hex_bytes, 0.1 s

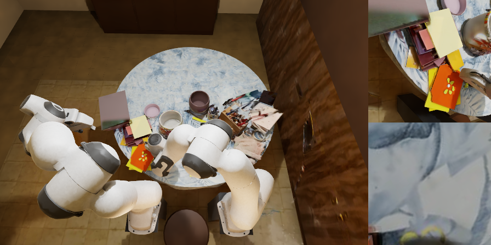R -144 1209 379, 0 100 0, 84 0 -55, 29. L -488 914 428, 47 88 -1, 88 -47 -4, 78. Camera 1221, 0 89 46, 100 0 0

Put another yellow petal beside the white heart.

7F68008008008008009C3800800800800800800000
